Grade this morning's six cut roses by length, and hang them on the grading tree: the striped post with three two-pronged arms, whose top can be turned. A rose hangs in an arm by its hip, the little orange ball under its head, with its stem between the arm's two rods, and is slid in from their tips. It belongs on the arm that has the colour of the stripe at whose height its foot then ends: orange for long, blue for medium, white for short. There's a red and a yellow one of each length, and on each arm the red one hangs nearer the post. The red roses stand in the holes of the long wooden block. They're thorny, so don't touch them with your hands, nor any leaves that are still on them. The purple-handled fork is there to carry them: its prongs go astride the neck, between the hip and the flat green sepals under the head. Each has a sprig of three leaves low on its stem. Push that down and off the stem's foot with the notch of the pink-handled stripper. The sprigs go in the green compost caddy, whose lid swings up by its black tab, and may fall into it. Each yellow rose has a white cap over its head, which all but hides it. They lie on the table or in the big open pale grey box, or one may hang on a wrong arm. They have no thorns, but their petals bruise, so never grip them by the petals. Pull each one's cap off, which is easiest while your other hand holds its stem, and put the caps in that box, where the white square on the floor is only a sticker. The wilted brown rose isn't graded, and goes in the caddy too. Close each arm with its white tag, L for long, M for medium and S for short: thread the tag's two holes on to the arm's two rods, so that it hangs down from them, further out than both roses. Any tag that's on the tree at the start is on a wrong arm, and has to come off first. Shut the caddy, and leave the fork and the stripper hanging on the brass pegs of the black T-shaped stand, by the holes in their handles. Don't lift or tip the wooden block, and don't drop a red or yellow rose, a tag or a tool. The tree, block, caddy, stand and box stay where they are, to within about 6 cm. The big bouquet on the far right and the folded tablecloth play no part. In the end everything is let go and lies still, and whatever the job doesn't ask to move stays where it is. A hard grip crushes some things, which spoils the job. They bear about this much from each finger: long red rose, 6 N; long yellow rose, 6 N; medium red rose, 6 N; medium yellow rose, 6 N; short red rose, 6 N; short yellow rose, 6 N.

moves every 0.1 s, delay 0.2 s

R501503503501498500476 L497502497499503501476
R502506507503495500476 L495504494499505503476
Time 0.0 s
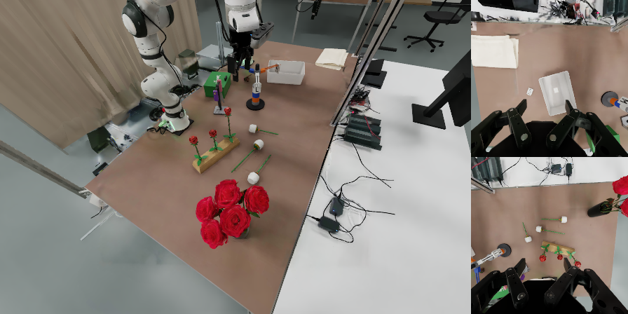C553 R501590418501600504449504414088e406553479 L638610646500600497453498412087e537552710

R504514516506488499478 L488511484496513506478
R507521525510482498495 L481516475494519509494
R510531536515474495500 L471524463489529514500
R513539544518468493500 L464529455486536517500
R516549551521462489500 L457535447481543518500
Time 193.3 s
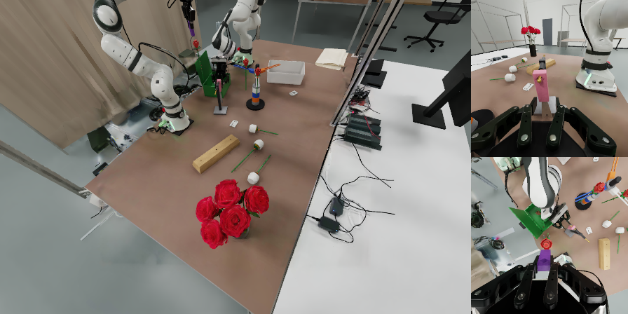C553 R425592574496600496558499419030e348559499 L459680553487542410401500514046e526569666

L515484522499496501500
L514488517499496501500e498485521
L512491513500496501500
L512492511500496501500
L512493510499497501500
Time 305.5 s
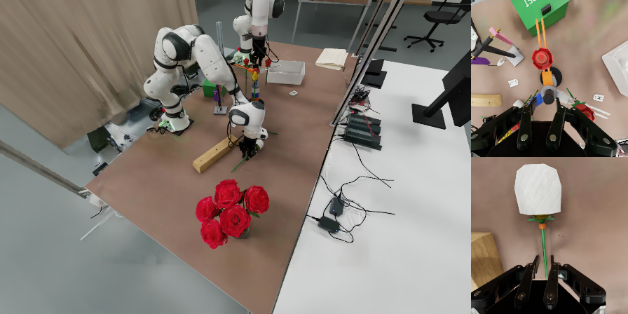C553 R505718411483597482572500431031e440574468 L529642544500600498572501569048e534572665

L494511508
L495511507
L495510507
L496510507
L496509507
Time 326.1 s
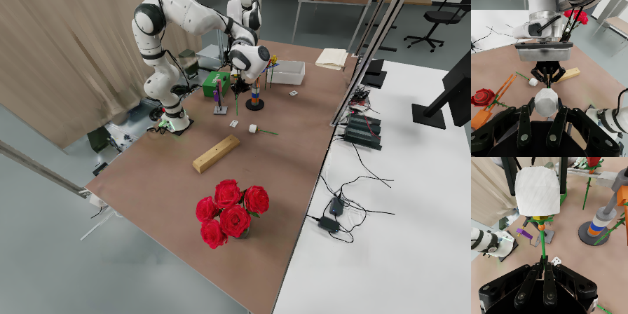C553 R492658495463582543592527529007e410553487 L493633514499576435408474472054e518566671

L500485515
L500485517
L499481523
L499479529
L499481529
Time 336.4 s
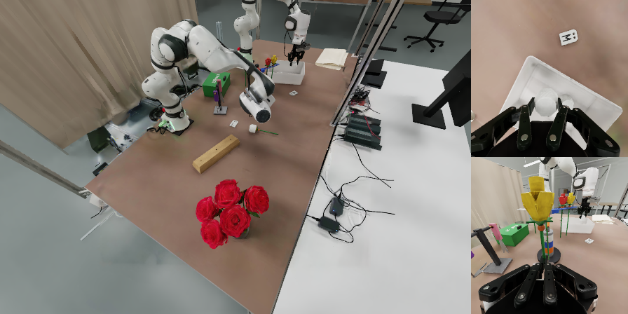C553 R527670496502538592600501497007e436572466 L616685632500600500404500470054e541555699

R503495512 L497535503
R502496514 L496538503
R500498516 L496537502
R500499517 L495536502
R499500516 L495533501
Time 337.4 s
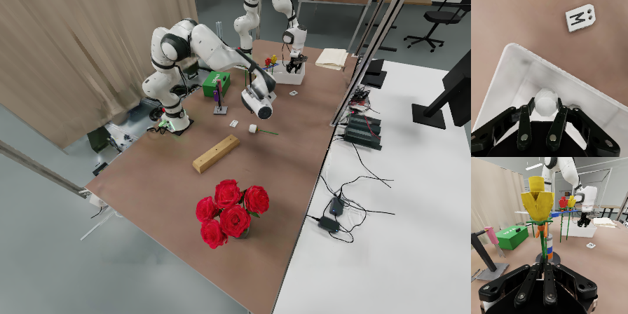C553 R529668504501536593600500499007e437572468 L617708632502600503404503471054e549562688

R497500502 L496510499496500502490
R497500502 L496509499496500502490
R497499502 L496506499497500503490
R497498502 L496503500497500503490
R497496500 L496501499497500503514
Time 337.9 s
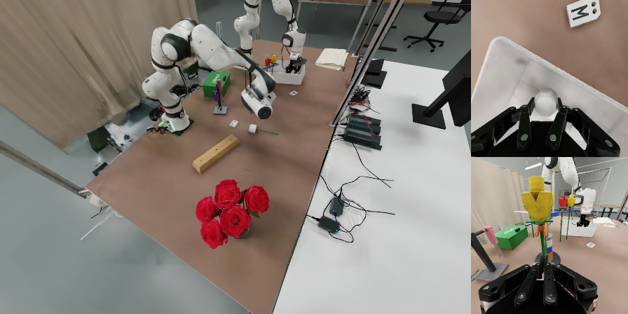C553 R529669504502536593600500498007e437571468 L617712632502600503404503471054e551564685

R497496499 L496500498496500502512
R498496498 L496499498496500502512
R498497498 L496500498496500502507
R498497499 L495500499497500503500
R498498499 L495500500497500503500
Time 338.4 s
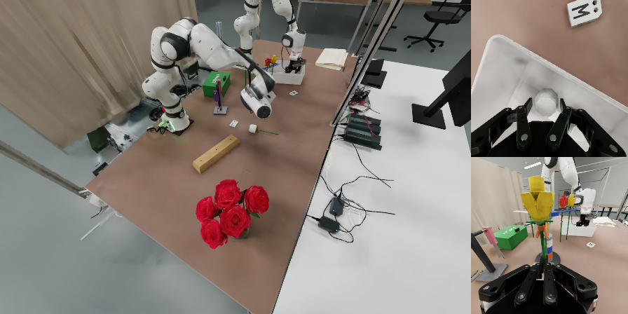C553 R528669505502537593600500498007e436571468 L617713632502600503404503471066e551564685

R498497499 L495500500497500503500
R498497499 L495500500497500503500
R498497499 L495500500497500503500
R498497499 L495500499497500503500
R498497499 L496500500498501502500
R498498499 L497499501
R499498499 L497499501
L497499501
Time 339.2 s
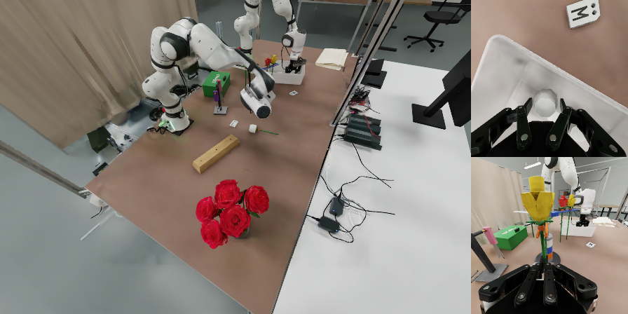C553 R528669505502537593600500498007e436571468 L617713632501600501405501470066e552564685

L497499501
L497499501
L497499501
L497499501
L497499501
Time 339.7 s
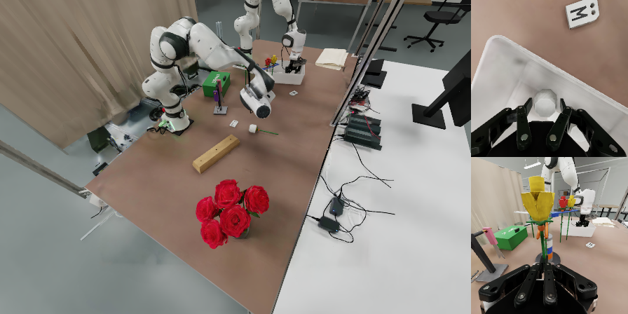C553 R528668505503537593600500497007e435570468 L617713632500600501404501471066e552564685

L498499501
L498499501
L499498501
L499498501
L500498501
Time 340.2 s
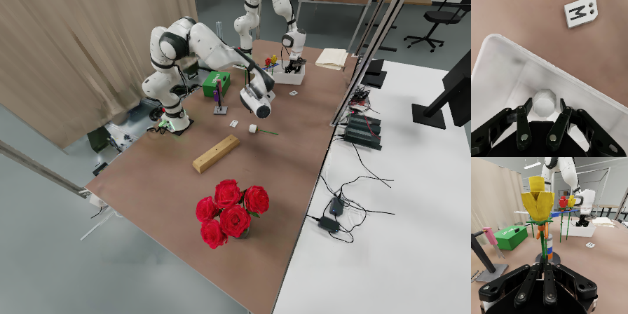C553 R528668505503537593600500497007e435570468 L616713632500600501404500471066e552564686

L500498501
L500498501
L499498501
L499498500
L499498500
L499498500
L500498500
L500498501
L500498501
L500498501
L500498500
L500498500
L500498500
L500498500
R500501506 L500491500
R500501511500499500495 L500484500
R500501519 L499468500
R500502525500498500495 L498454502
R501504525 L497443504
R502505524 L497437505
R503505519 L498440507
R503504514 L499446509
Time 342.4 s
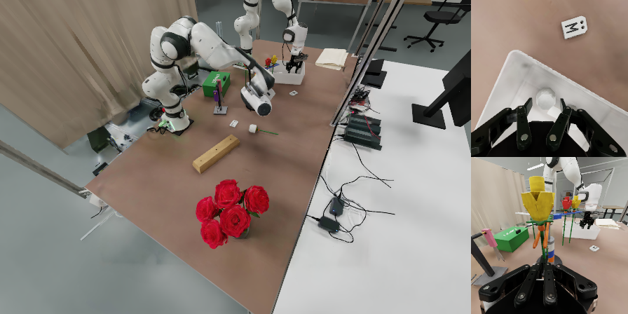C553 R527668511499536593600500501007e436570469 L616702630500600498404499471066e548560691

R503503509 L500460505504503499500
R504502505 L501472500504506498500
R504501504 L501481484506516496500
R504501503 L500486470507525494500
R504501503499502500519 L498491448510537493500
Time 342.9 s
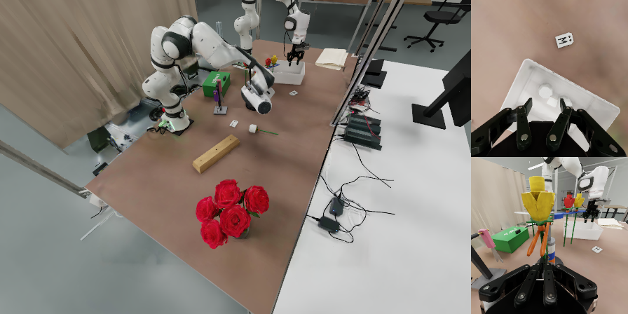C553 R527669515499536593600500502007e436570470 L615685630500600497403499475066e541555699

R504501503499502500519 L499496432512545492500
R504501503499502500519 L502510421515550492500
R504501503499502500506 L505523415516552492500
R504501503 L508536420517549493500
R503501503 L511542427517545494500
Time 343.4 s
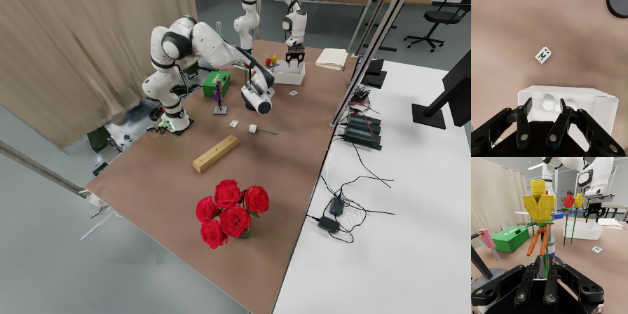C553 R527669515499536593600500501025e436570470 L610680610509600502404508527066e541557693

R501500502 L514543439516538494500
L516541448514533495500
L516535460512526495500
L516529468511521495500
L515521477509515495500
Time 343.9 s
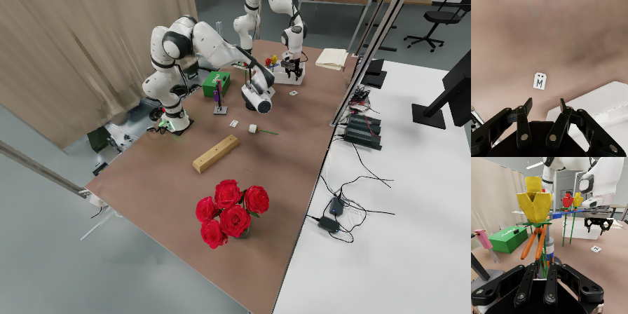C553 R528670516500536593600500500025e436570471 L607693586517598509433505574066e548569674

L514516483508511495500
L513510489506506495500
L513506493505503496500
L512504495504502496500
L512503496504501496500
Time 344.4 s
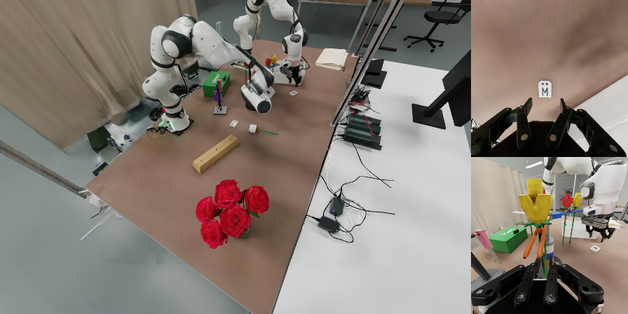C553 R528670515500537593600500500025e436570471 L608700580519597511446501584066e550576667

L511504497504501496500
L511504497504501496500
L511504497504501496500
L511504497504501496500
L511504497504500496500
L511504498504500496500
L509504496503500496500
L508504496503500497500
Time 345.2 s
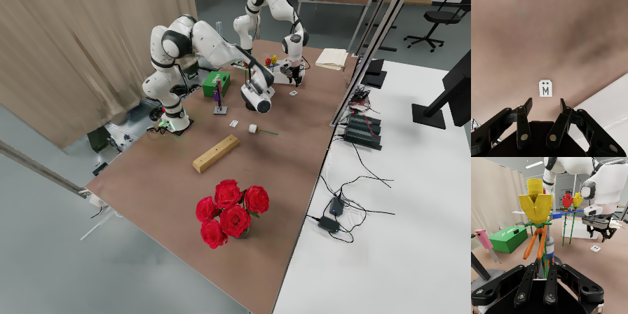C553 R528670516500537593600500500025e436570471 L609700579520597512447500585066e550577667

L507503496502500497500
L507502496502500497500
L507502496502500497500
L507502496502500497500
L507502496502500497500
L507502496502500497500
L507502496502500497500
L505503496502499497500
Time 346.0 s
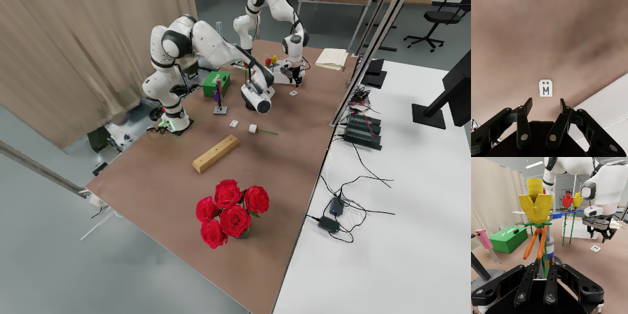C553 R528670516500537593600500500025e436570471 L610700579521597513447500585066e551578666

L503502497
L502502498
L502500500
L502499501
L502499502
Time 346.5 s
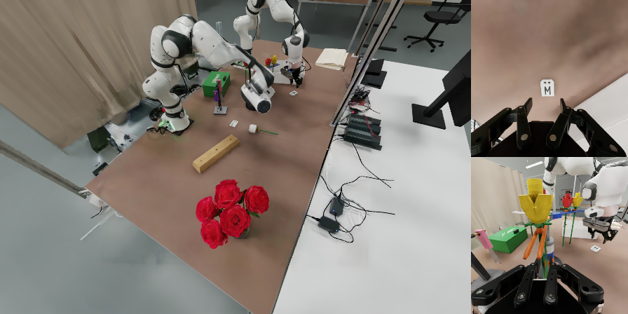C553 R528670516500537593600500500025e436570471 L611701578522596515449499586066e551579665

L502499502
R500500495 L503505503
R500500490 L505511504
R500500481 L508524505
R500500475 L511535506
R500499464 L512537504498498499500
R500500456 L512536503497498499500
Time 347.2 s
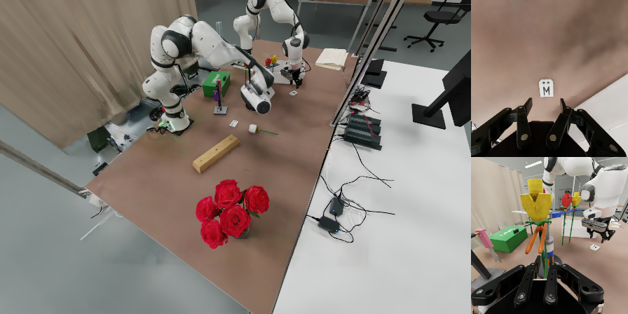C553 R528670513501537593600500498025e436570471 L611704580522596516449498586066e552581664

R500502449500497500500 L511528501497498499500
R500504446500496500500 L510521500497498498500
R500506452500496500540 L508515499497498498500
R500508459500496500540 L507511499497498498500
R491510469495496502540 L506507498497497499500
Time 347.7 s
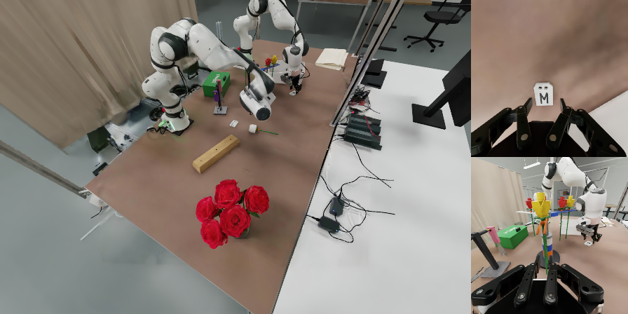C553 R528668498503537593600500497026e435571467 L614716582522596517449497586066e554586661

R482511476491496504526 L505504498497497499500
R467513484481497508513 L505501498497498499500
R455514488472499511500 L504501498497498499500
R443516498462502514500 L504501498497498499500
R434516507455503515500 L504501498497498499500
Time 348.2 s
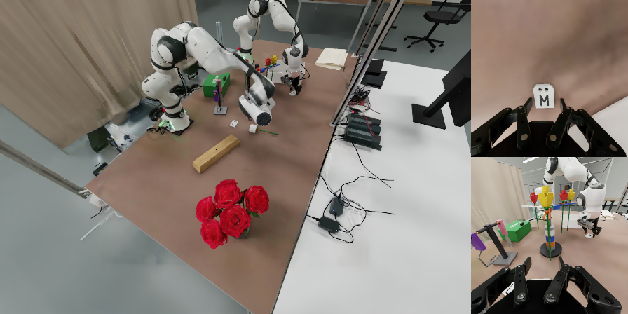C553 R523672487500544590600505498066e434571465 L615719582523596517448497586066e555588660

R428517514452505514500 L504501498497498499500
R427519515451506512500 L504501498497498499500
R430525512451508510500 L504501498497498499500
R436530508451510507500 L503501500
R450533504454510504500 L502501501
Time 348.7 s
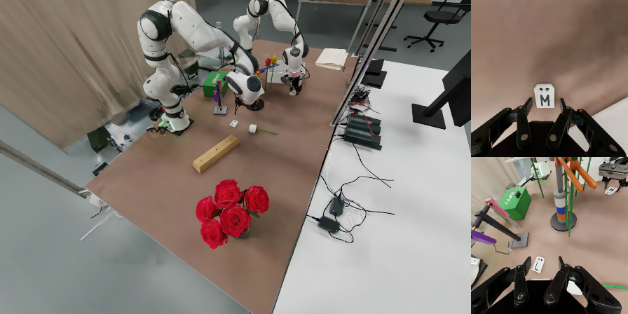C553 R503680490490583554597522485066e416556482 L615718581523596516448498585066e555588660

R462534502457510501500
R477532500462508499500 L499500502
R488531499467507498500 L498500501
R498525498474505498500 L498500501
R504522499480504498500 L498500501
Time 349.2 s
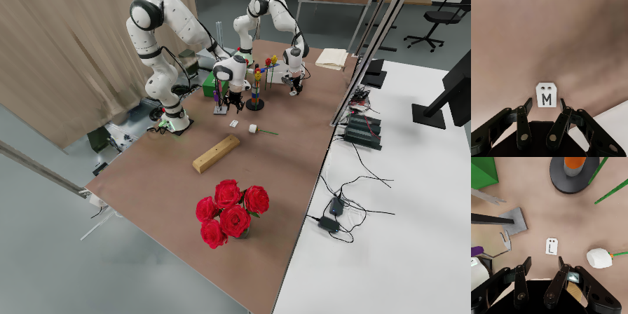C553 R485693492486599501591514461066e403551493 L616719581523596515447500585066e556588661

R509519499485503498500 L498500501
R511517500489501498500 L498500501
R512512502493500498500 L498500502
R513507503496499498500 L498500502
R513503503498498498500 L498500502
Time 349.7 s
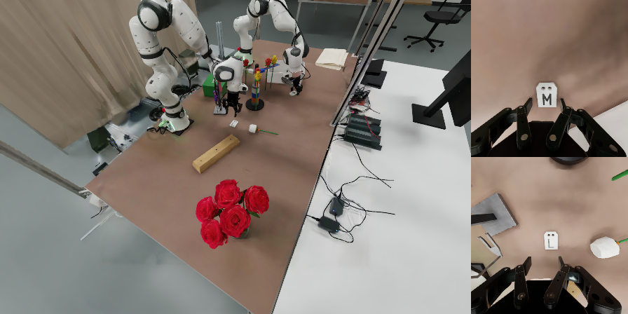C553 R482700491485597478588503452066e407552494 L616719581523596514447500585066e556588661

R513501502498497498500 L497500502
R512500502498497498500 L497500502
R511501502498497498500 L497500502
R511501502498497498500 L498500502
R511501502498497498500 L498500502
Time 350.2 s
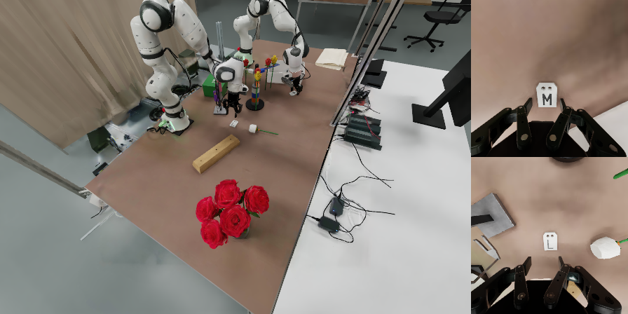C553 R482701491485596477588502452066e409552494 L616719581523596514447500585066e556588661

R511501502499498498500 L498500502
R510501503499498499500 L498499502
R510501503499498499500 L498499502
R510501503499498499500 L498499501
R510501503499498499500 L498499501
R510501503499498499500 L499499501
R509501502 L499499501
R507502501 L499499501
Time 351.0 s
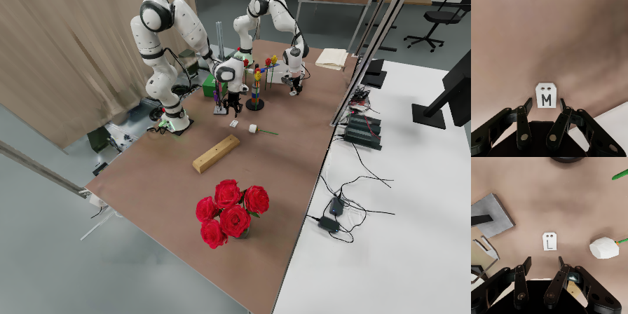C553 R483700491486596477588501452066e409552494 L616719581523596514447500585066e556588661

R504502500 L499498501
R502501499 L499498501
L499499501
L499499501
L499499501
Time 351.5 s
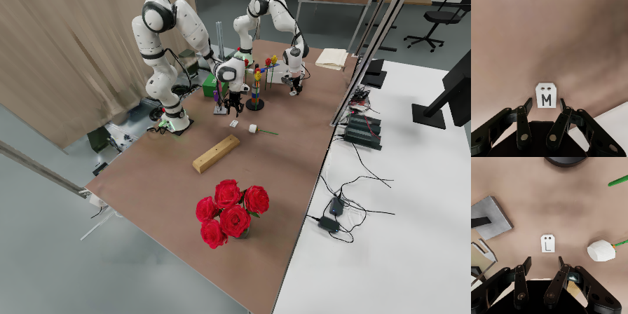C553 R485701492486596477588501453066e411553493 L616719581523596514447500585066e556588661

L499498501
L499498501
L499498501
L499498501
R500506499 L499498501500500500460
R500512498 L499498501500500500460
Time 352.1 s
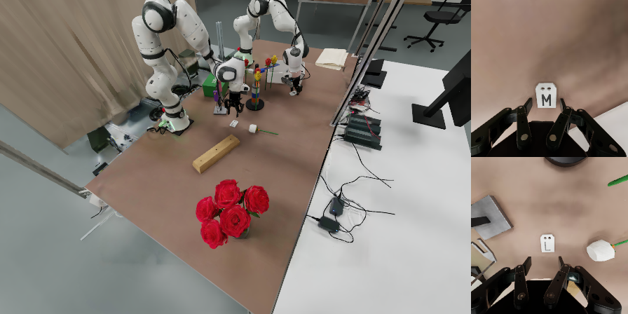C553 R485701492487596476588501453066e411553493 L616719581523596514447500585066e556588661

R500525497 L499498501500500500460
R500537496 L498497501500500500460
R500541495 L497496503501500500460
R499540495 L497496503501500500460
R500533495 L498495502500500500460
